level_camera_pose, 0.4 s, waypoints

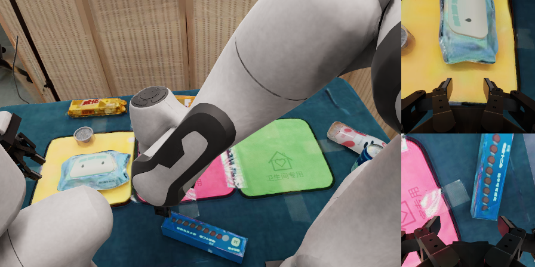R -81 675 381, 4 100 -6, -24 -4 -97, 85. L -476 695 494, 42 90 6, 14 0 -99, 47. Camera 771, -1 75 66, 100 2 0
R480669345504600494476496403085 L381674374542590506514500401047

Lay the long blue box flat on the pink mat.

R489665332516599494464500407085 L381674374542590506514500401046
